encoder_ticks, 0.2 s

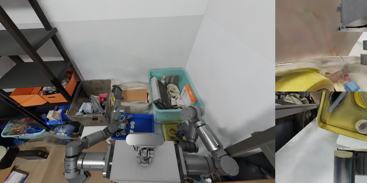R joints 9 110 -58 -131 36 97 136, 279 -379 143, -33 -37 -87, -91 38 19, 121, tips -60 -30 152, -102 -168 146, -77 -189 143, -6 -90 63. L joints -130 -113 -131 31 -137 -30 67, 735 355 198, 14 75 -65, 88 21 43, 110, tips -63 56 145, -86 178 130, -65 206 125, -11 105 33. Camera -111 8 1214, 66 5 -75, 3 -100 -3
2150,3303,1391,558,2458,3148,3590,121,-60,-30,152,-102,-168,146,-77,-189,143,-6,-90,63,568,761,554,2404,492,1705,2808,110,-63,56,145,-86,178,130,-65,206,125,-11,105,33

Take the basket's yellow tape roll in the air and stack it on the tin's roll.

2150,3303,1391,558,2458,3148,3590,124,-60,-31,151,-101,-167,146,-77,-188,143,-6,-90,64,566,761,549,2394,485,1699,2828,112,-63,56,144,-86,178,130,-66,206,125,-11,105,32
